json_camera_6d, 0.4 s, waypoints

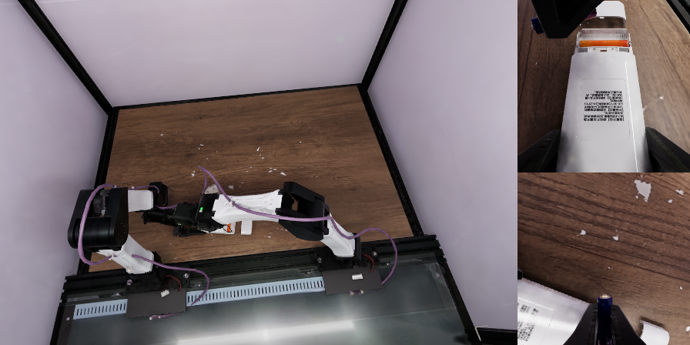R -116 139 913, 7 4 100, 90 -44 -4, 9. L -194 181 939, 84 30 45, -6 88 -47, 53. Camera 921, -2 -48 -88
{"right": {"position": [-0.116, 0.139, 0.913], "rotation": [-0.438, -0.896, 0.069, 0.897, -0.441, -0.040], "gripper": 0.009}, "left": {"position": [-0.194, 0.181, 0.939], "rotation": [0.538, -0.365, -0.760, -0.064, 0.881, -0.468], "gripper": 0.053}}

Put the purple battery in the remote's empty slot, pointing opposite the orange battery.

{"right": {"position": [-0.106, 0.136, 0.888], "rotation": [-0.048, -0.983, -0.175, 0.999, -0.048, -0.004], "gripper": 0.000}, "left": {"position": [-0.196, 0.183, 0.942], "rotation": [0.559, -0.361, -0.747, -0.068, 0.878, -0.475], "gripper": 0.012}}
